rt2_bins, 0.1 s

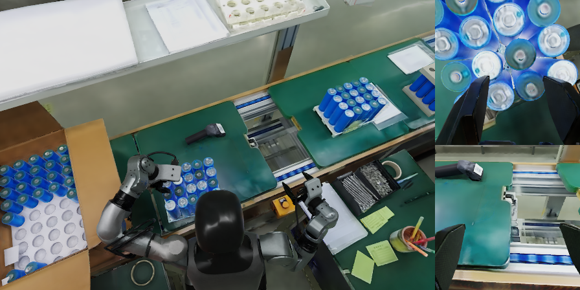R 238 -275 156, 88 38 -28, 38 -92 -3, 82. L 235 167 197, -5 -39 -92, -99 16 -1, 48. Camera -89 18 1059, 48 -2 -88, -7 -100 -1

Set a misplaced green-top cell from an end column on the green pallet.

0 128 128 128 128 128 128 0 127 129 126 131 128 119 107
